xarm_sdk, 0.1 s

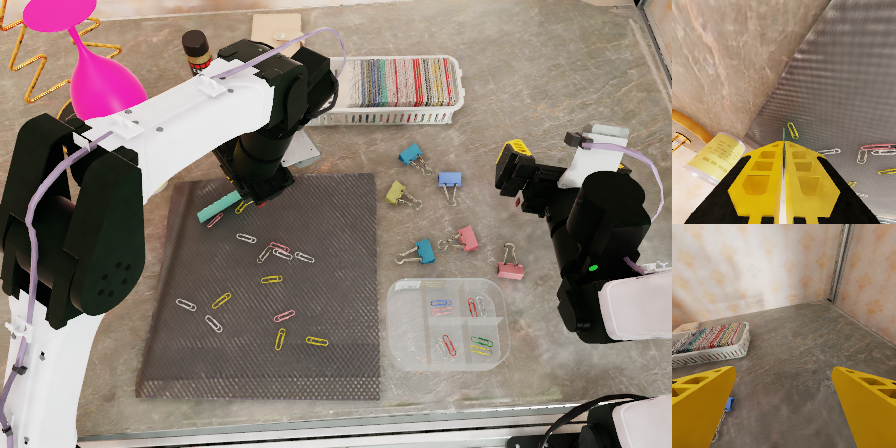R 365 -309 107, 96 -12 -25, -15 -98 -12, 93. L 376 103 44, 10 32 -94, -80 -53 -27, 1. Camera -21 -11 703, 45 -1 -89, -5 -100 -1
right.set_servo_cartesian([364.7, -309.1, 106.8, -154.9, -73.8, -33.1])
right.set_gripper_position(850)
left.set_servo_cartesian([375.5, 103.2, 44.3, -164.0, 11.6, -53.0])
left.set_gripper_position(6)

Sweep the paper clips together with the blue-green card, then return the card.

right.set_servo_cartesian([364.8, -309.1, 107.0, -154.8, -73.8, -33.1])
left.set_servo_cartesian([326.5, 75.1, 40.0, -172.7, 12.3, -55.4])
left.set_gripper_position(0)
